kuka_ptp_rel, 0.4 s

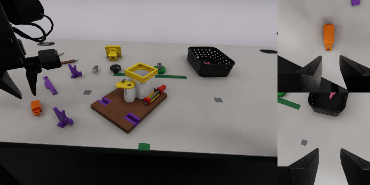R joints -13 72 56 -54 -12 -29, 274 -346 213, 41 14 -90, 33 -94 0, 34. L joints -16 74 33 -46 1 -47, 172 278 77, 0 0 -100, 53 -85 -1, 28. Camera -110 -2 301, 80 2 -60, 4 -100 2

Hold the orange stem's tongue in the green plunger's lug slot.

R: GRIP(31.8)
L: PTP_REL {A1 0.18, A2 0.04, A3 -0.38, A4 0.45, A5 0.00, A6 0.10}
L: GRIP(27.7)
